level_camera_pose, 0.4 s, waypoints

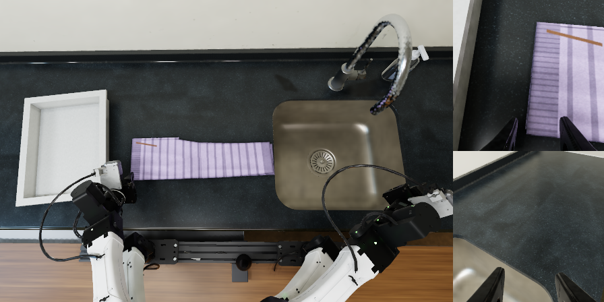R 473 697 65, 78 36 50, 54 0 -84, 33. L -339 850 132, -3 71 70, 100 1 3, 34. Camera 915, -3 97 24, 100 3 0
R618674266578536550554500416033 L415713283497571570600501503034

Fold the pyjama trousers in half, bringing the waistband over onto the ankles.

R618673266578535551554501416034 L415724290489571569599514501034
